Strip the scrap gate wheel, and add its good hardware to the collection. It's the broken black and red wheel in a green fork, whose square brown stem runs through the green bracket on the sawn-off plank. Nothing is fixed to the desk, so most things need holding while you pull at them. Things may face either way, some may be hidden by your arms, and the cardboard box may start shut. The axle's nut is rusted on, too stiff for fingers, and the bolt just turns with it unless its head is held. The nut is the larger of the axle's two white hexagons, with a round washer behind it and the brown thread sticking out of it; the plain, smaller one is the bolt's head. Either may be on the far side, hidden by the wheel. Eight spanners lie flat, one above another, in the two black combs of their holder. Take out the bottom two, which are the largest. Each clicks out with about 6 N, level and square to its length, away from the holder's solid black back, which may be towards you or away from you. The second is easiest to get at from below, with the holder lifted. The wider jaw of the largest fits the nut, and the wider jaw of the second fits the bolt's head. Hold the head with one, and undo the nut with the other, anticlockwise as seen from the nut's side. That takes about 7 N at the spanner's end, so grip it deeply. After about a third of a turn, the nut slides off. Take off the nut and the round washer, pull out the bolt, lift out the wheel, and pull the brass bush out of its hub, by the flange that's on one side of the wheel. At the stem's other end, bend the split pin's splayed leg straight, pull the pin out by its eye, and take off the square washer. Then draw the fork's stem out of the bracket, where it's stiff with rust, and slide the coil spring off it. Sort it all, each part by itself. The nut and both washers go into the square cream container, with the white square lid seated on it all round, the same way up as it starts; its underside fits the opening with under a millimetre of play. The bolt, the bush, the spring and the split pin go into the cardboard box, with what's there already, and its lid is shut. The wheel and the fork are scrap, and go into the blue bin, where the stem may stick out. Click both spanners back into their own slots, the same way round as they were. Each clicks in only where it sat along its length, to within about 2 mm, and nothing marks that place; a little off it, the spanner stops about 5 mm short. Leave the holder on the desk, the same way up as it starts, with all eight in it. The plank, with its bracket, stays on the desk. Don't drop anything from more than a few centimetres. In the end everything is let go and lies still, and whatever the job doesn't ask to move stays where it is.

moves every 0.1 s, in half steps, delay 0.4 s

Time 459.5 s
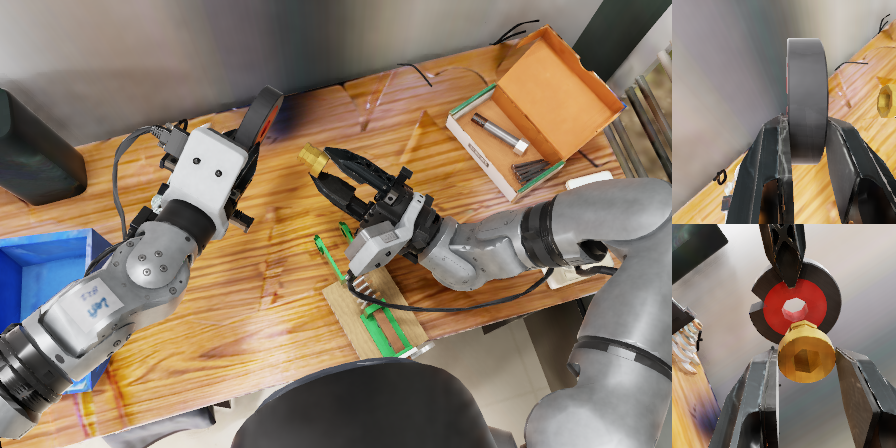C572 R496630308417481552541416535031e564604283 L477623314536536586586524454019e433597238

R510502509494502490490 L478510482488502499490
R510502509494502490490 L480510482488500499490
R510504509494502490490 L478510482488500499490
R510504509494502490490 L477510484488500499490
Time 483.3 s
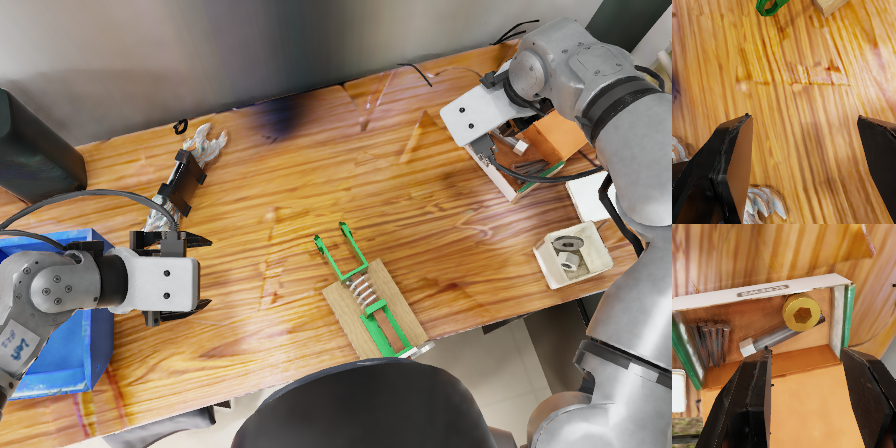C572 R549653334500598520451482586038e561589284 L467648285559577522495531405058e431597230

L535498509500526515500
L525498509501520513500
L527496509501520513500
L528498510501522513500
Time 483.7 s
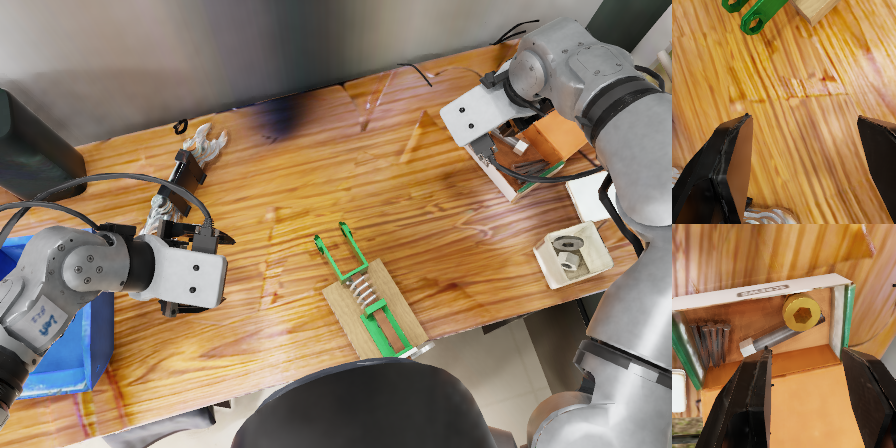C572 R549653334500598520451482586038e561589284 L473649285556582512480528406058e432597235

L532498511502524515500
L524496511503520513500
L524496511501520513500
L528496512501522513500
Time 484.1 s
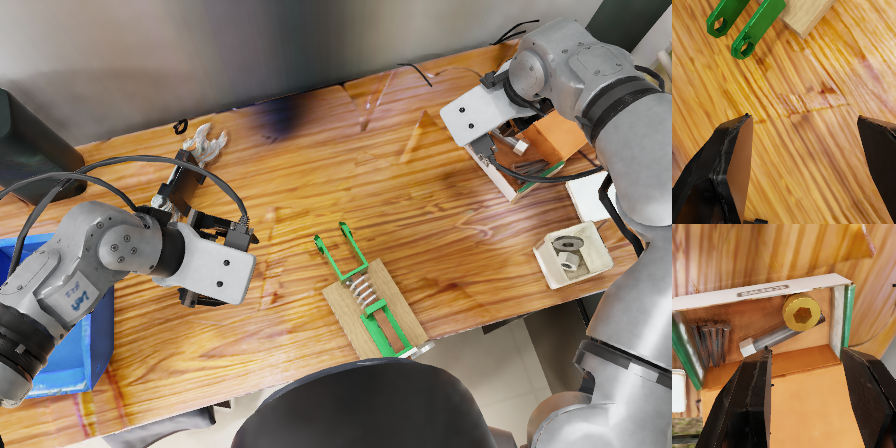C572 R549653334500598520451482586038e561589284 L478649286551586504466525409058e434597241

L532496513501524513500
L526494511503520511500
L525496513503520513500
L528494512503522513500
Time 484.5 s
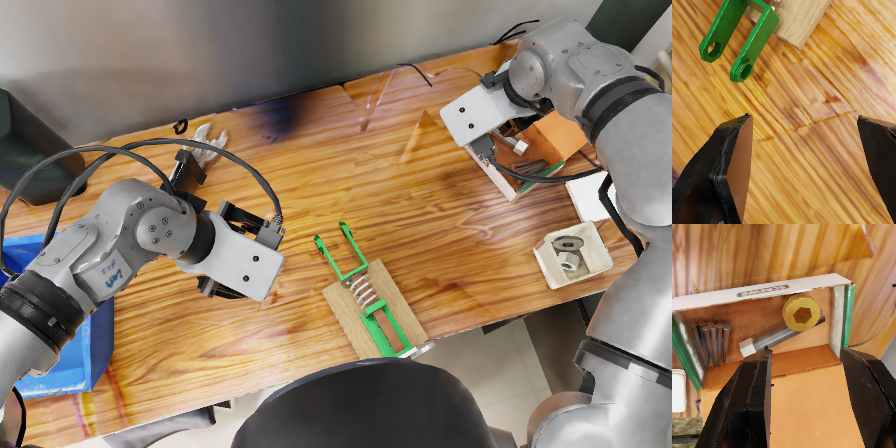C572 R549653334500598520451482586038e561589284 L483650287545589496453520414058e437597247

L532496513503524513500
L524494513503520511500
L525494513501520511500
L524492513501520511500
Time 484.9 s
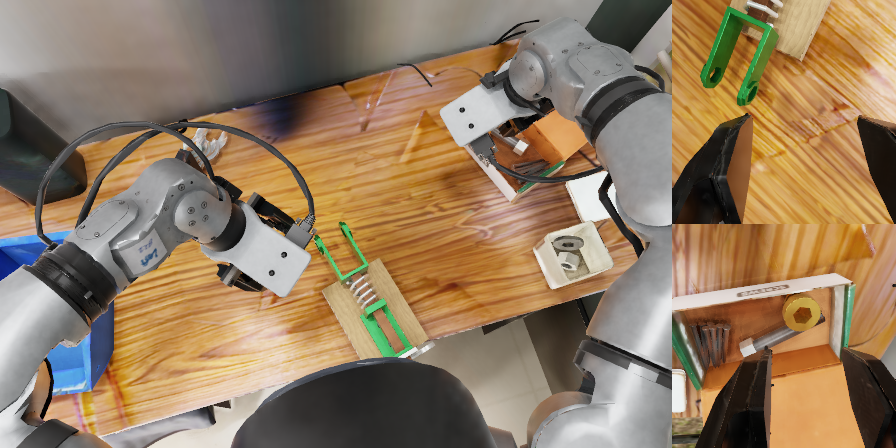C572 R549653334500598520451482586038e561589284 L488651287538592490441516421058e442597253

L525492513503520511500
L522492512504518509500
L520494511504516509500
L512492509503510505500
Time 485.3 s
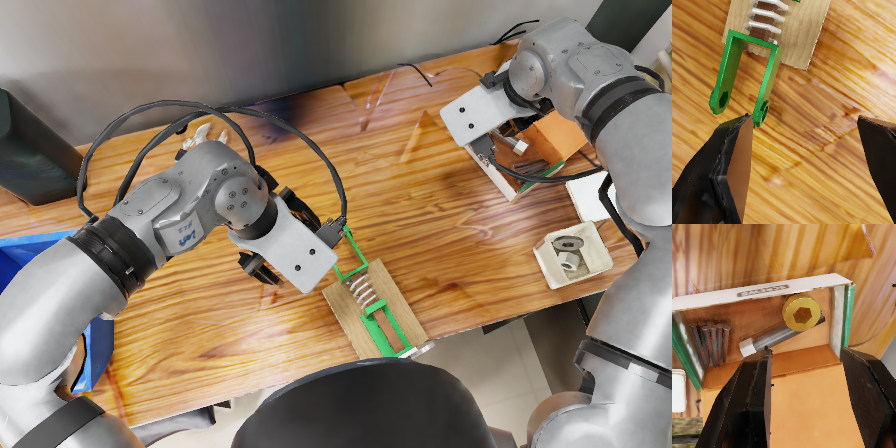C572 R549653334500598520451482586038e561589284 L493651288530594484431510429058e448597259

L512492509503510505500
L514492510503510505500
L518492509505512505500
L516490510505512505500
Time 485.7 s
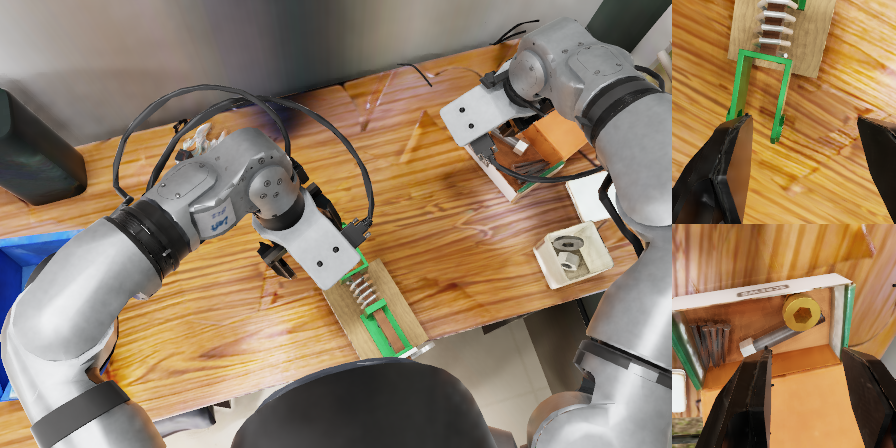C572 R549653334500598520451482586038e561589284 L497652289524595481424506436058e453597263

L512492509503510505500
L512492509503510505500
L508492508503508505500
L511492507503508505500
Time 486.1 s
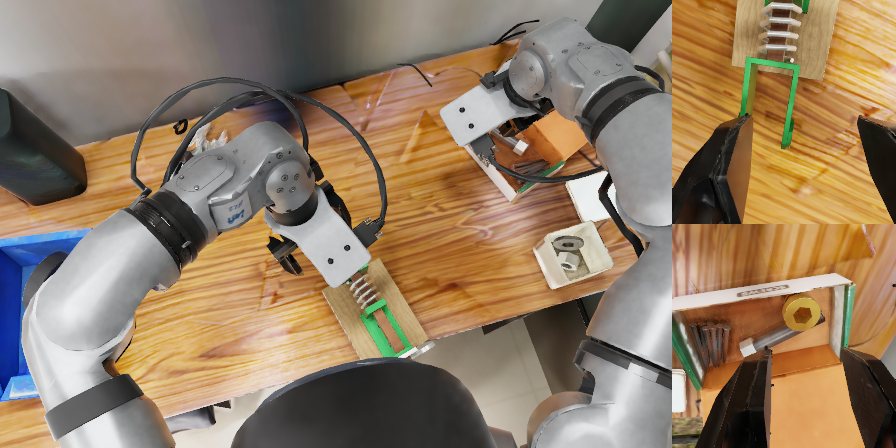C572 R549653334500598520451482586038e561589284 L499652289520596479420504440058e456598265

L511492507505508505500
L512492507505510505500e525484507
L512492507503510505500e527482507
L511496505501510504500
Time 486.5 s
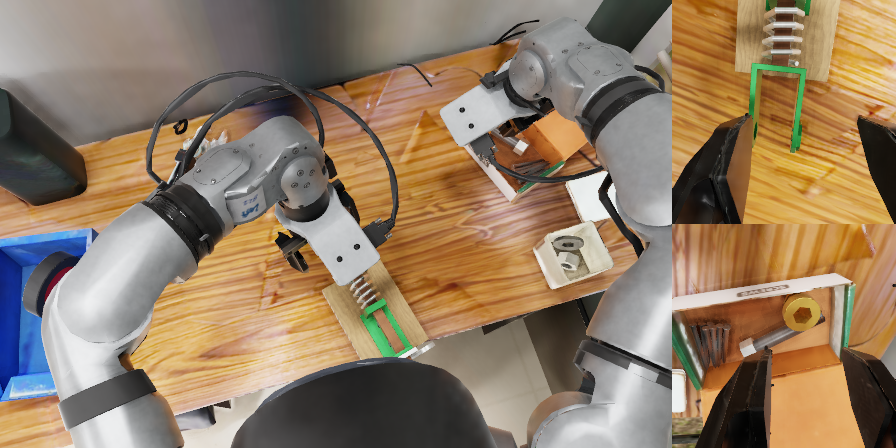C572 R549653334500598520451482586038e561589284 L500652290516596478418501443058e460598266

L511498505501508502500
L511496507501508504500
L511494507501508504500
L507494506
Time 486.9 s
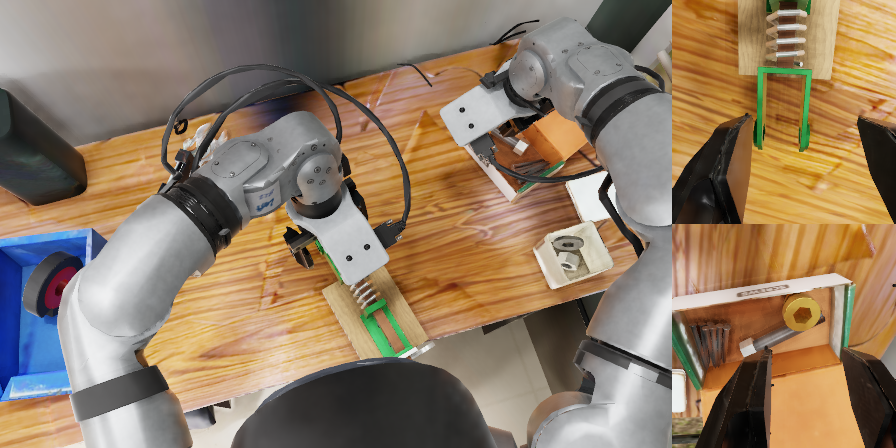C572 R549653334500598520451482586038e561589284 L502652290512597477415498448058e463597267

L503492503
L503494503
L504494501
L503494503
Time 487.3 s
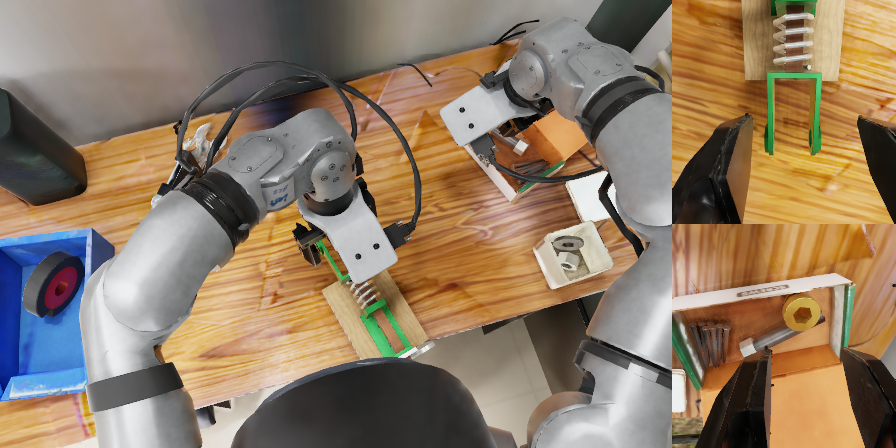C572 R549653334500598520451482586038e561589284 L504652291509597477413497452058e466597268

L504494501
L504494501
L504494501
L504494501
L504494501
L504494501
L501496502
L502496501
L502496501
L502496501
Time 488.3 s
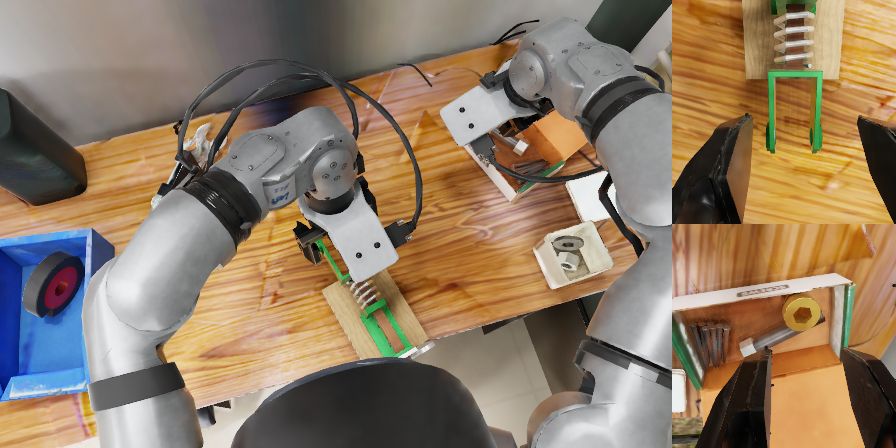C572 R549653334500598520451482586038e561589284 L504652291509597477412497452058e467597268

L501496502
L501496502
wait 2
L507516496502500501500
L513532491504500501500
L511540489
L505542489
L502536492
L500532494
L499522496
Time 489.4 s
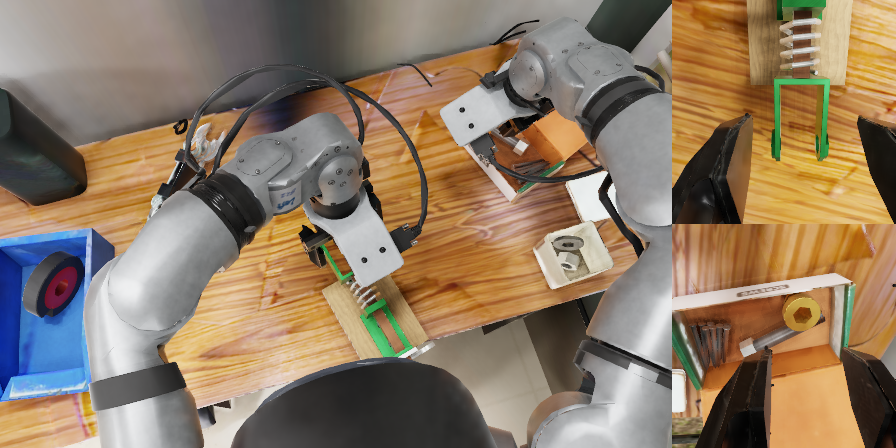C572 R549653334500598520451482586038e561589284 L506654290509597478412498452058e467598268

L499518496
L499518496
L497520495
L497520495
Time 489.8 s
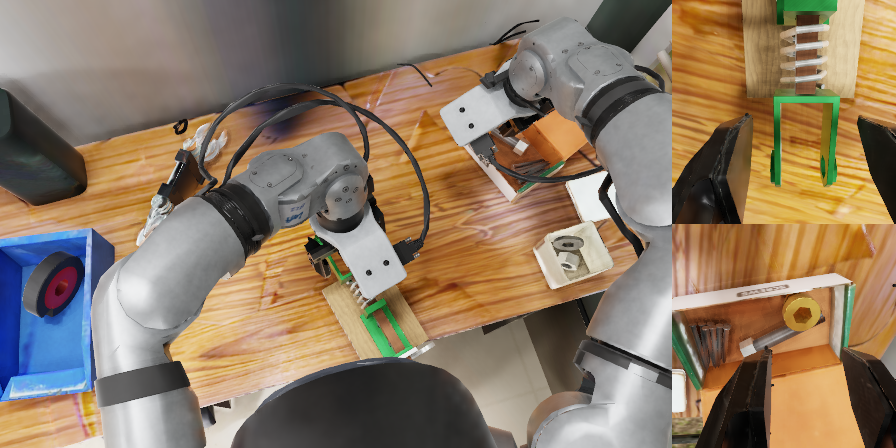C572 R549653334500598520451482586038e561589284 L507659289509597478412497452058e467600268

L499520496
L499518496
L499512498
L496508499
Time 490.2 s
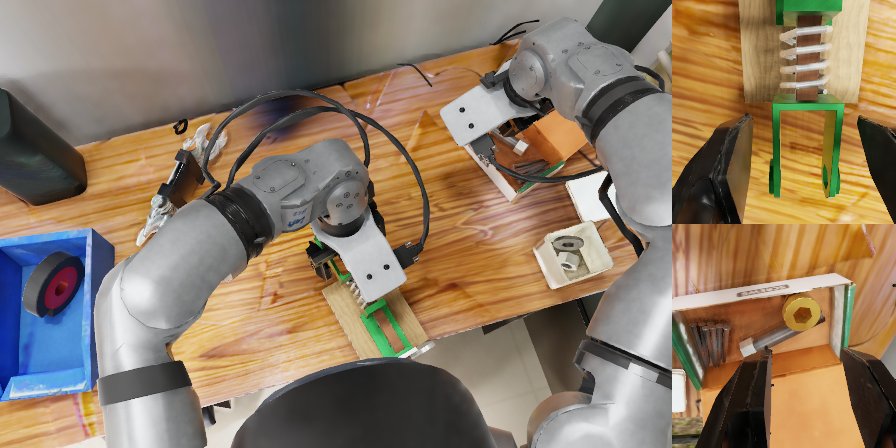C572 R549653334500598520451482586038e561589284 L507661288509597478412497452058e468601268

L497508497
L496508499
L497506497
L496506499
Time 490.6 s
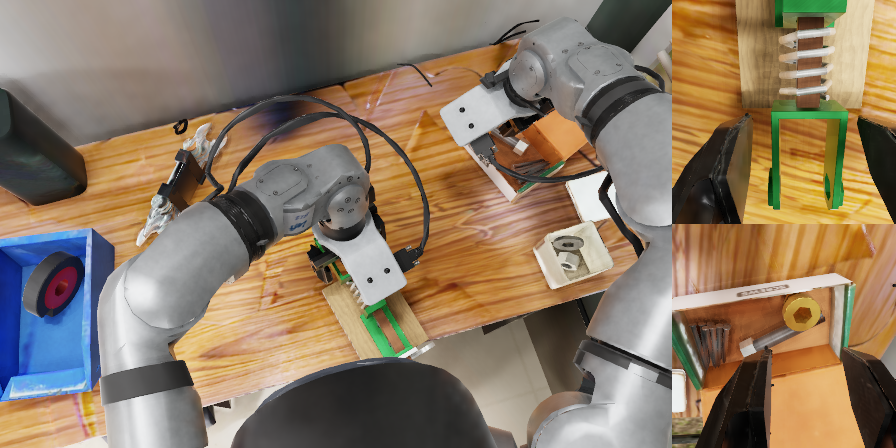C572 R549653334500598520451482586038e561589284 L507663288509597478412497452058e468601269

L496506499
L496506499
L496506499
L496506499
L496506499
L496506499
L498504499
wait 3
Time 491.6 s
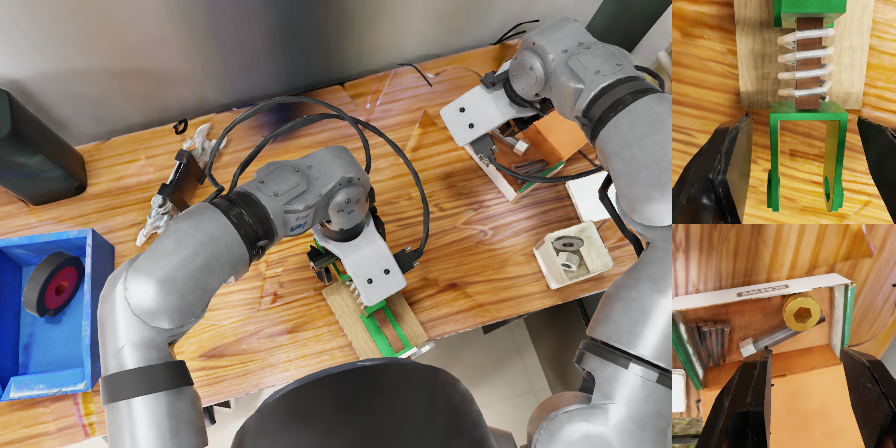C572 R549653334500598520451482586038e561589284 L507663288508597478412497452058e468602269

L500502500502500501460
L500502500502500501460
L500500500500500500460
L500500500500500500462
L501500498500500500462
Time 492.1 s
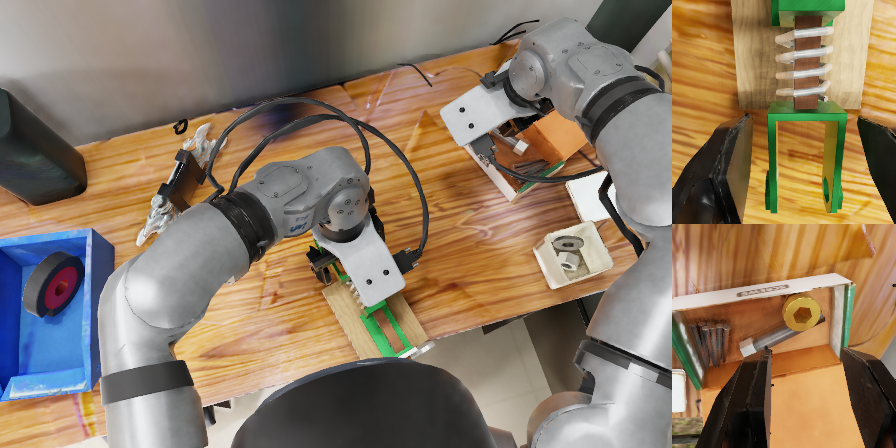C572 R549653334500598520451482586038e561589284 L507663288508597479412497452052e468602269

L500500500500500500462
hold
hold
hold
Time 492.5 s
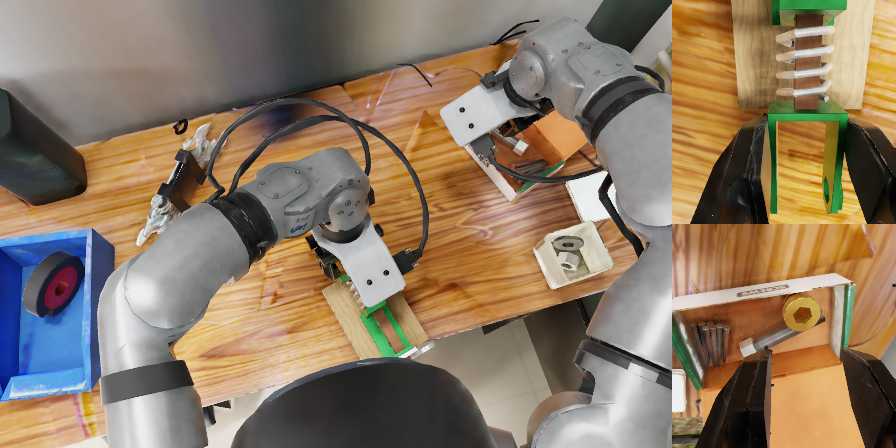C572 R549653334500598520451482586038e561589284 L507664288508597479412497452038e468602268

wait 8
L500500500500492500490
L499500502500484500490
L499500502500468500490
L500500506501456498490
R498500493501492498500 L500500508501448498490
R494500484501484496500 L499498510500448500490
R489500472499476496500 L500498508500450500490
R486500467500472494500 L500498508500452500490
R487502472499474496500 L498498508502462501490
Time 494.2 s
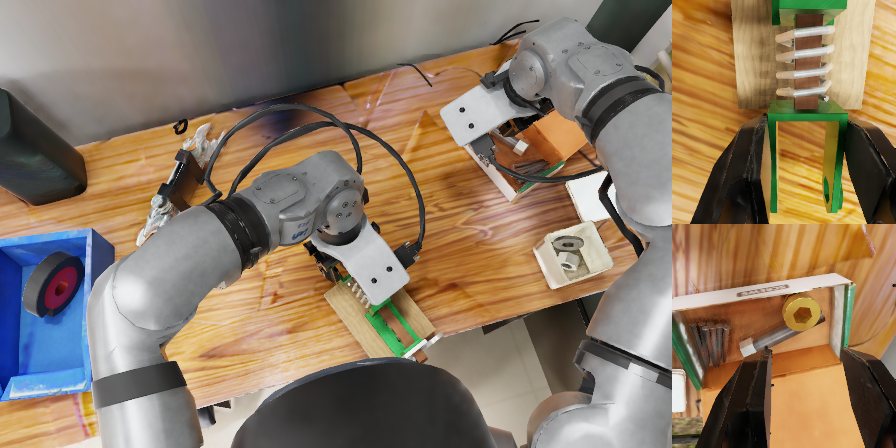C572 R549653334500598520451482585038e561589283 L507664288512597480421497438038e466600268

R487504470500472494500 L495498509502464501490
R485502469500470494500 L494498509502462501490
R487500472499474496500 L493498511502464501490
R485502469497472495500 L491498510500462500490
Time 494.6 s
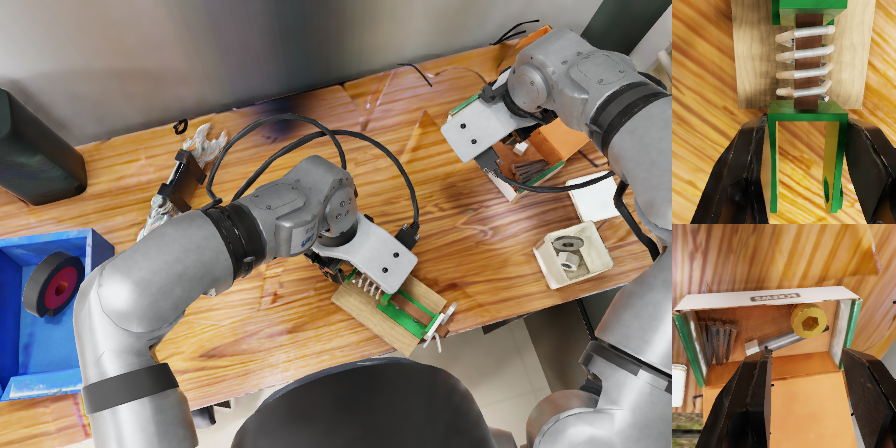C572 R548653330500598521441483579038e563587282 L507664289516597484440497420038e464599268

R486502467497470495500 L491498512500460500490
R485502469499472496500 L489498511502464501490
R485502469499472496500 L489498510502464501490
R484502469500472494500e515500490 L489498511502462501490
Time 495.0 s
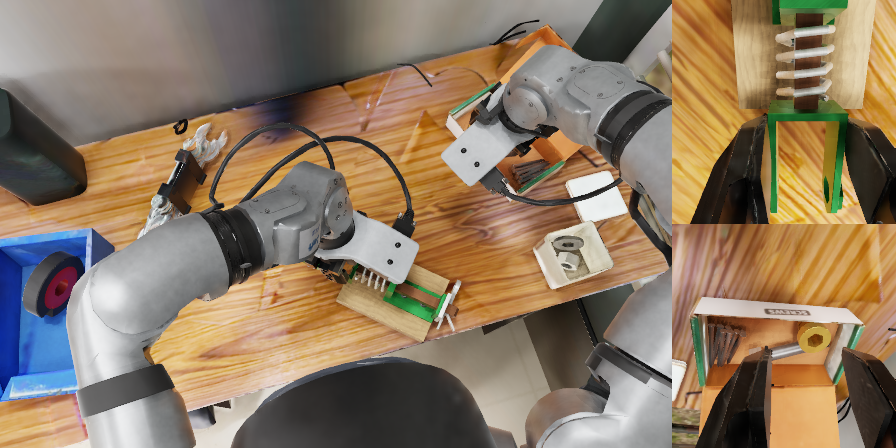C572 R546653325499598521430485569038e565584280 L507664290519597487457497410038e463598267

R485502471500474494500e515502492 L489498511500464500490
R481498472499472496505 L487498511500462500490
R479498470499470496505 L485498510500460500490
R483498471499472496500 L485498510500464500490
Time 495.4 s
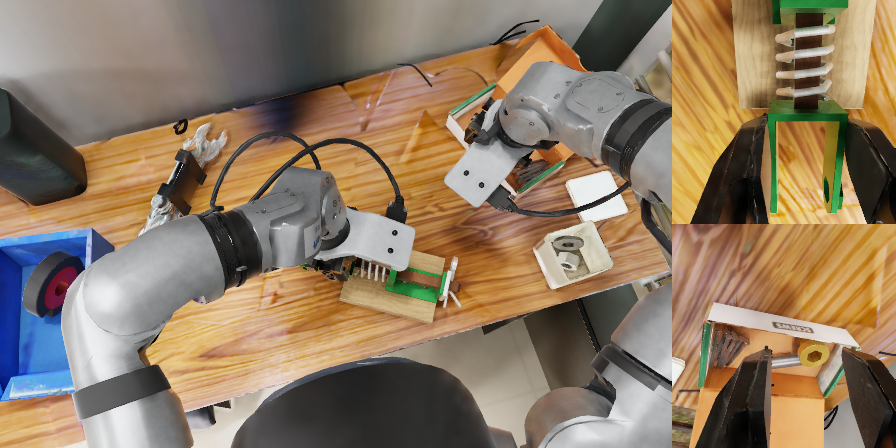C572 R545653320499598520420487558038e566583278 L506664292521597492475497403038e462598267

R481498470499470496500 L487498509500466500490
R482500468499468496500 L485498510502462501490
R483500471499472496500 L485498510501464502490
R484502467499472496500 L485498508501470502490
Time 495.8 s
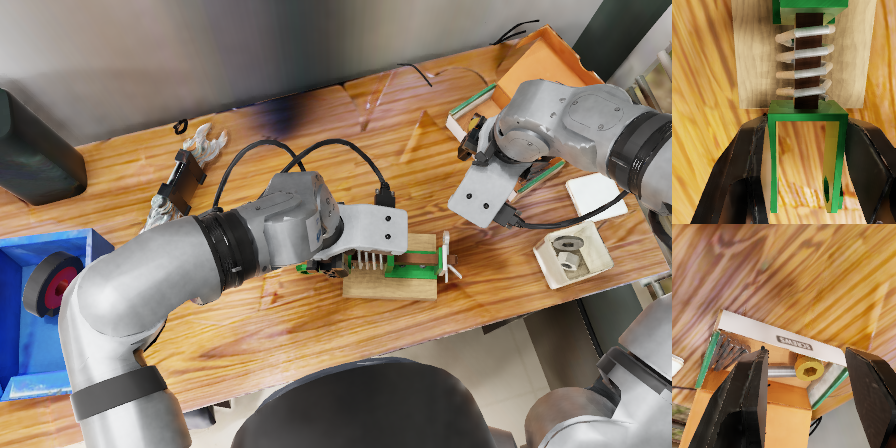C572 R544653316499598520412490546042e569583277 L504664293522597496496497400038e462599267

R485502465499470496500 L488498507499476502490
R486502467499472496500 L490498508500480500490
R484502467499470496500 L490498508500486500490
R484502467499470496500 L493498504502492501490
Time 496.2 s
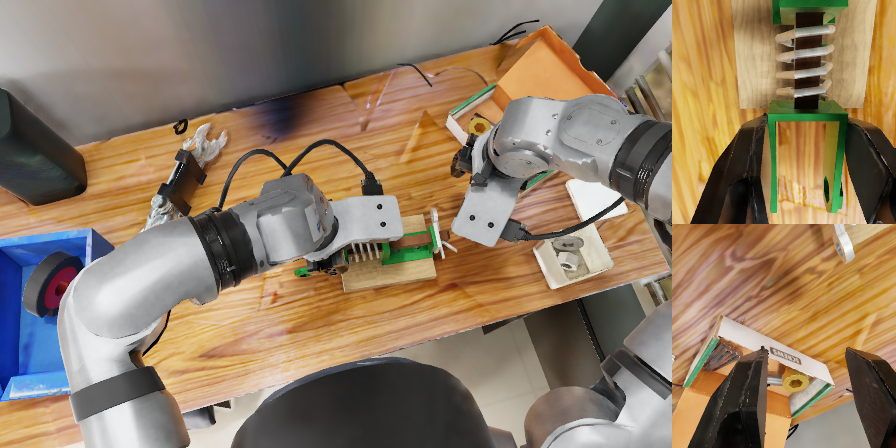C572 R542653311498598520406492532043e570582276 L502664295522597501515497401038e461600267

R484500467499472496500 L493498504
R486502467497472495500 L493500504
R487502470497474495500 L493500502
R487502472497474495500 L493500502
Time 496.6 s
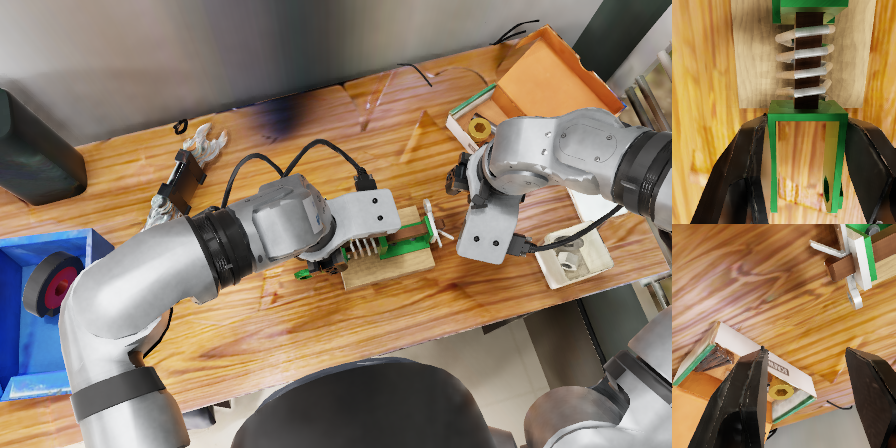C572 R540653307498598520402494517043e570581275 L502664295522597502523497403038e461601267

R488500474499478496500 L493500502
R488500474499480496500 L493500502
R490500477499482498500 L493498502
R491502479499482498500 L495500503
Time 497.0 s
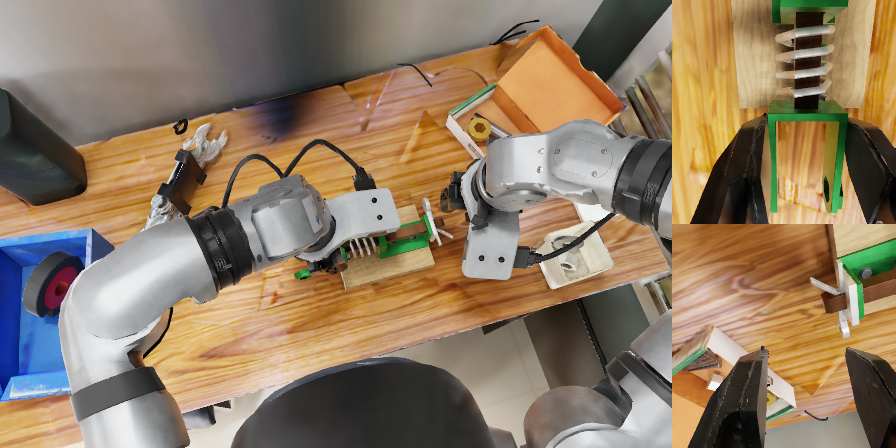C572 R539653302497598519400497503043e571580274 L502664295522597502524497403038e461601267

R491500481499482498500
R491500481499484498500
R490500483499486498500
R490500485501488498500
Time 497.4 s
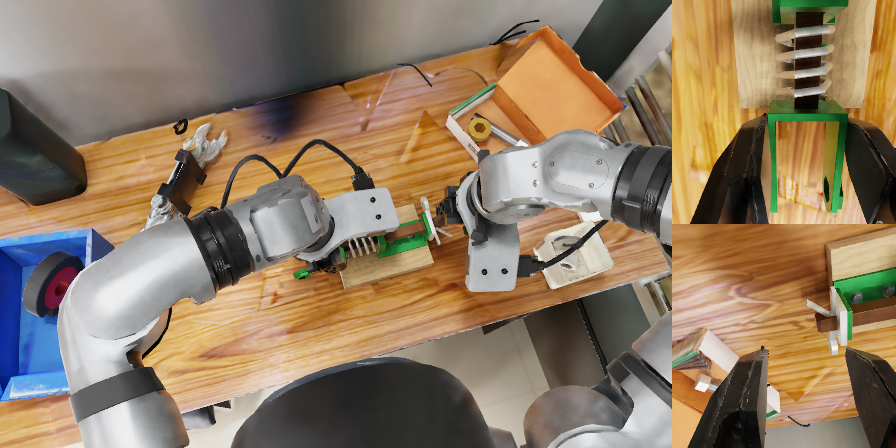C572 R538653299497598519400499494043e571580274 L501664295522597503525497403038e460601267

R490500485501488498500
R490500485501486498500
R492500485501486498500
R492500485499486498500
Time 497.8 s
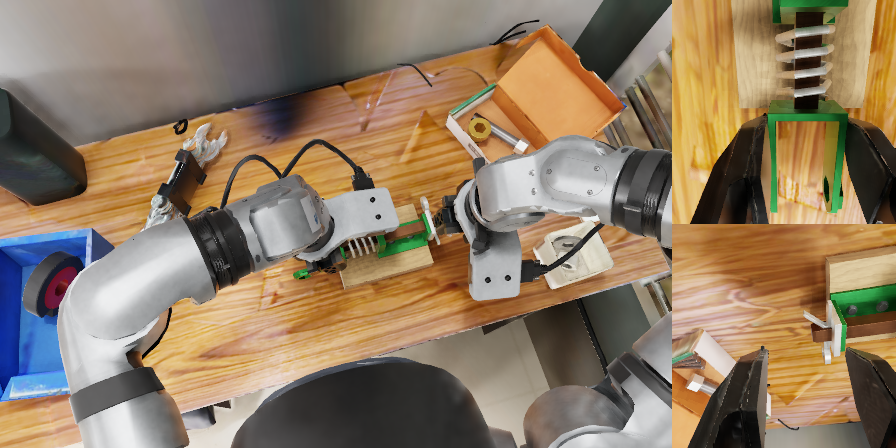C572 R537653297497598518401500487043e571580273 L501664295522597503525497403038e460601266

R490500483498486499500
R490500483498486499500
R488500482499484498500
R490500483499484498500
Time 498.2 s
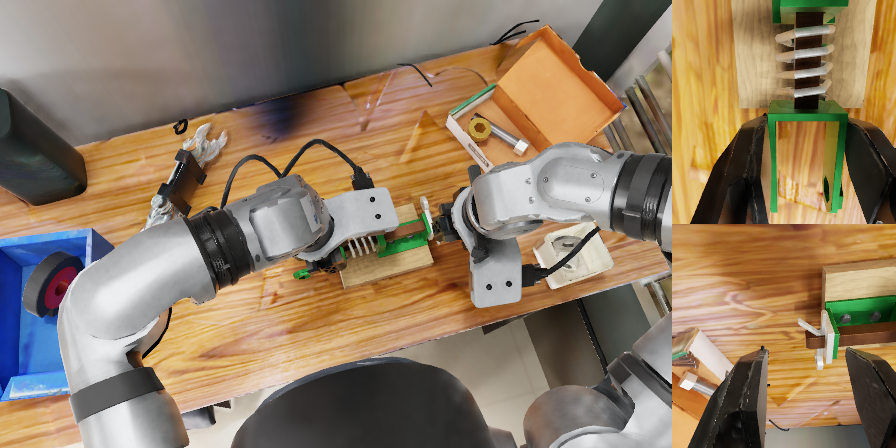C572 R537653296497598519402501482043e571580273 L501664295522597503525497403038e460601266

R493500486499488498500
R494500490500492500500
R494500492
R494500492
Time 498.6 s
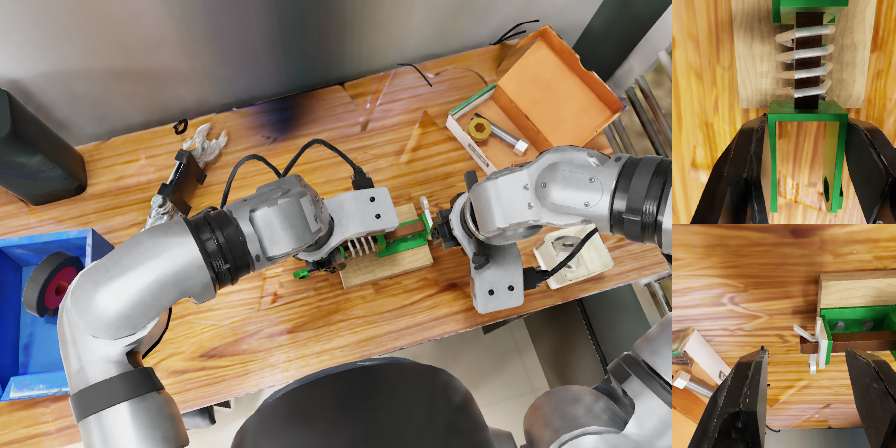C572 R536653294497598518403502477043e571580273 L501664295522597503525497403038e460601266

R495500495
R495500495
R495500495
R495500495
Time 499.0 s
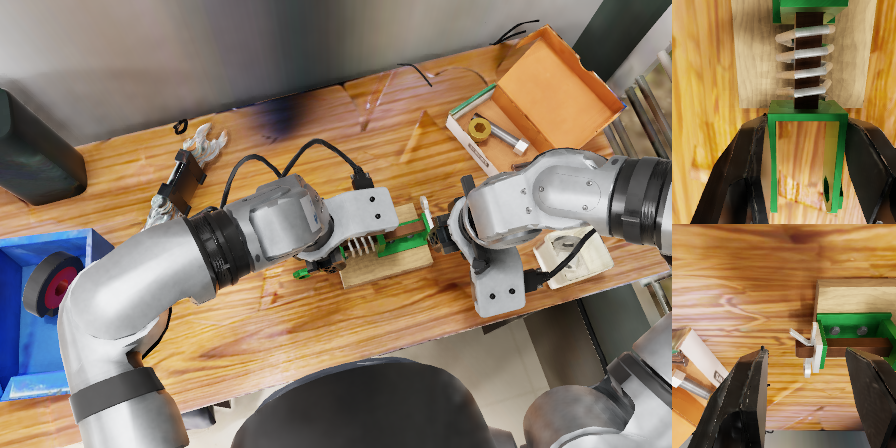C572 R536653294497598518404502474043e571579273 L501664296522597503525497403038e460601266

R495500495
R495500495
R495500495
R496500493
R495500495
R497500495
R497500497
R497500497
R497500497
R497500497
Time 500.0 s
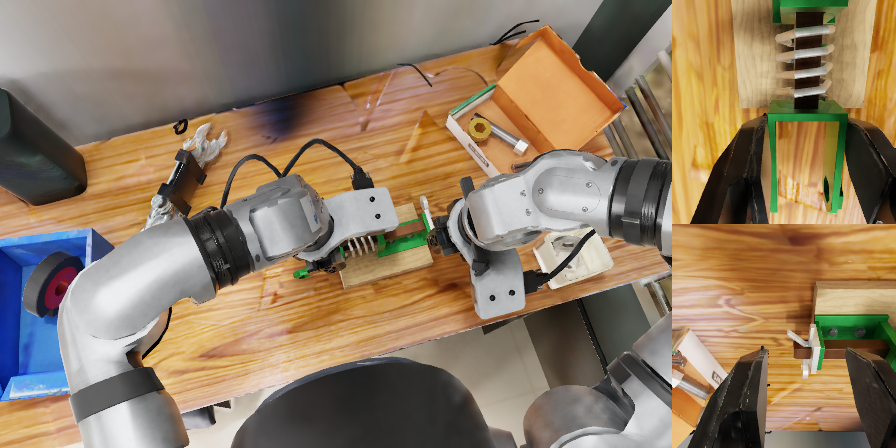C572 R536653293497598518404502473043e571579273 L501664296522597503525497403038e460601266

R497500497
R497500497
R497500497
hold
R497510503500500500511
R494518507500500500511
R495524509498500499506
R496522514
R497520512
R497518510
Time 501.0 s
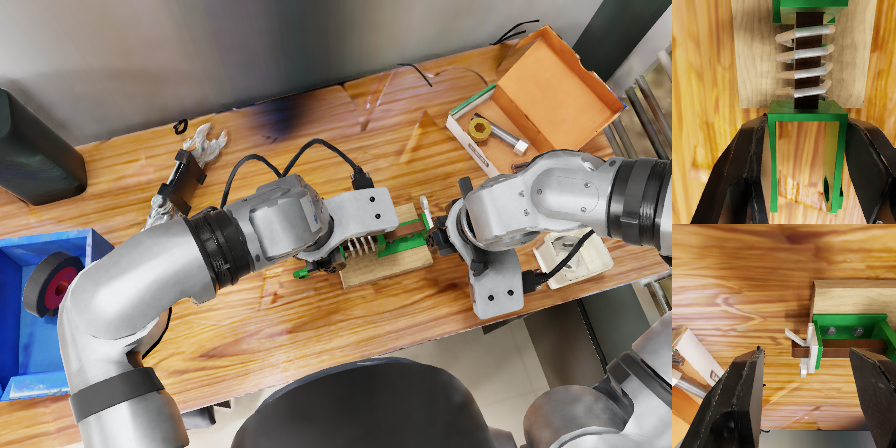C572 R535653293497598518404502472050e570580274 L501664296522597503525497403038e460601266

R497516510
R497514510
R497514510
R498510508
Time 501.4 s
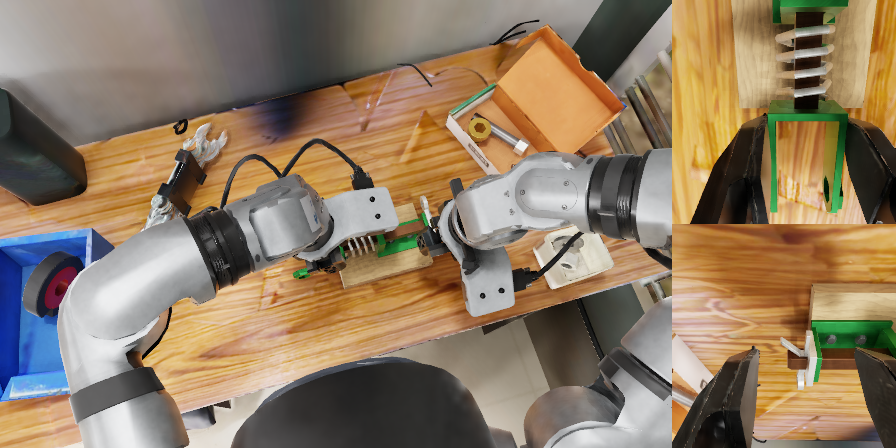C572 R534657294497599517404502472053e568581277 L501664296522597503525497403038e460601266

R500510506
R501510504
R501514504
R501514504
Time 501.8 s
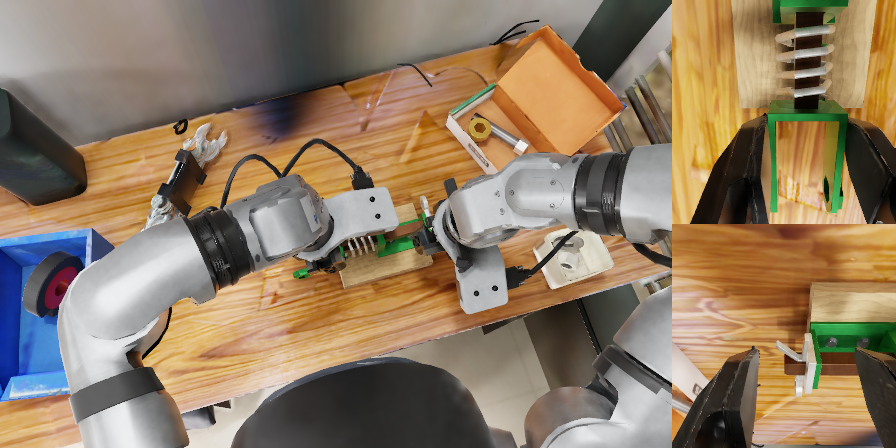C572 R533659295497598517404502472053e566582278 L501664296522597503525497403038e460601266

R501512504
R503512505
R501512502
R503514503
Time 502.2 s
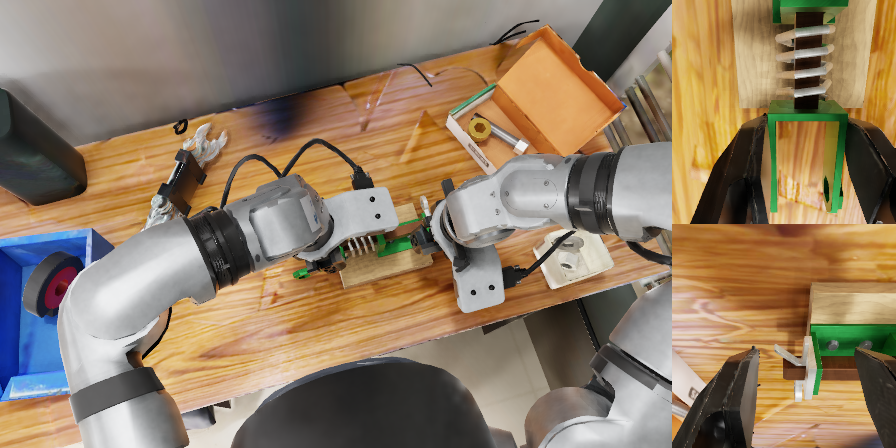C572 R533661296497598517404502472053e565583279 L501664296522597503525497403038e460601266

R503514503
R503514505
R503510503
R503506503
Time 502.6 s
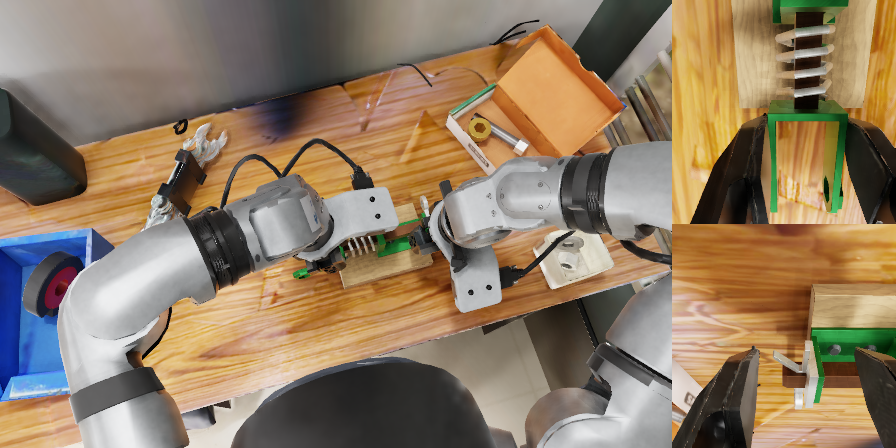C572 R533663296497598517404502472053e564584280 L501664296522597503525497403038e460601266

R504502501
R504502501
R504504499
R504504499
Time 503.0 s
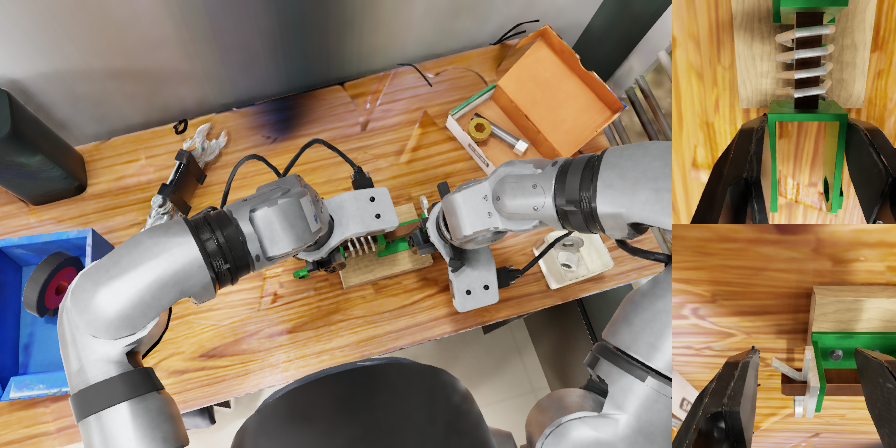C572 R533664297497598517404502472053e564585281 L501664296522597503525497403038e460601266

R504504499
R504504499
R504504499
R504502499
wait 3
R502502499500500500460
R502500501500500500460
R502500501500500500461
R500500500500500500479
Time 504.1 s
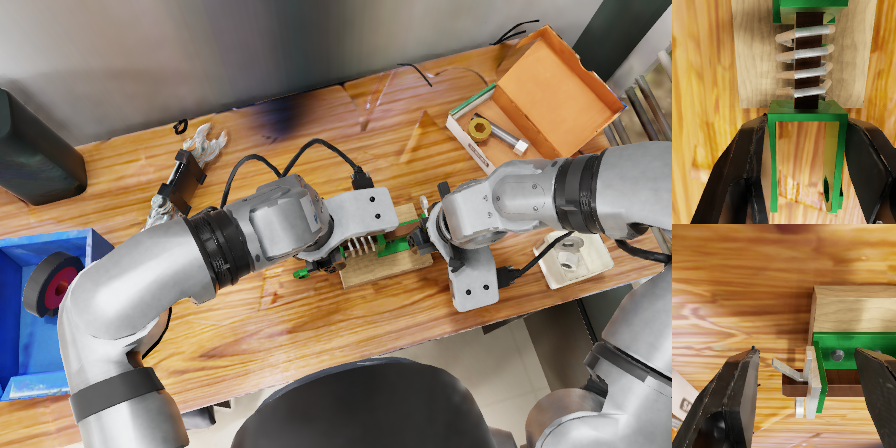C572 R533664297497598517404502472053e564585281 L501664296522597503525497403038e460601266

R506500502501500496488
R506500502501500496488
R506500502501502496488
R506500502
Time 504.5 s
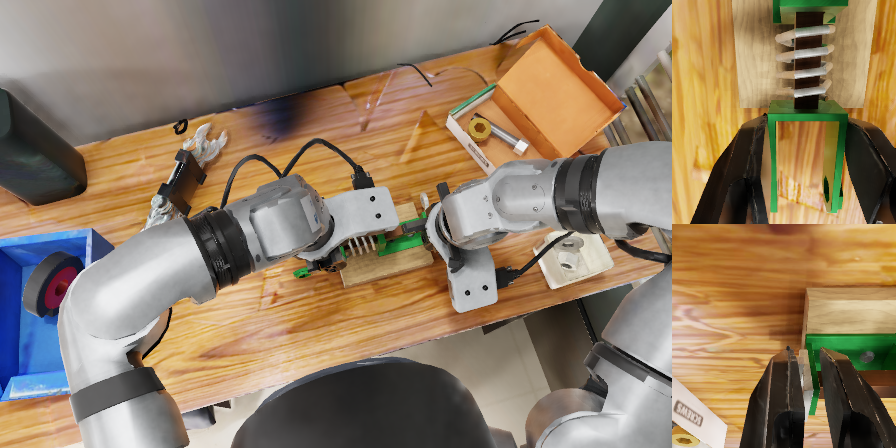C572 R532665296495598517404500471013e564585281 L501664296522597504525498403038e460601267

R506500502
R506500502
R506500502
R506500502
R506500502
R506500502
R506500502
R506500502500500500518
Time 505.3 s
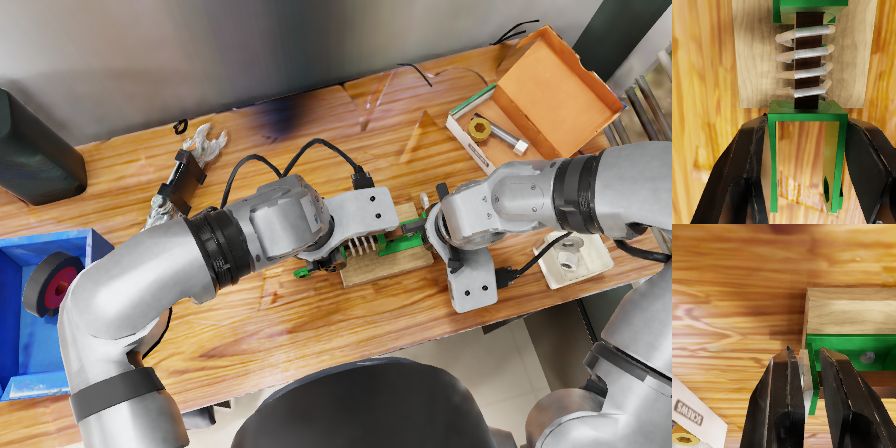C572 R532665296495598517404501471013e564585281 L501664296522597504525498403038e460601267

R506500502500500500518
R504500501500500500514
R495500497
R495500497
R493500496
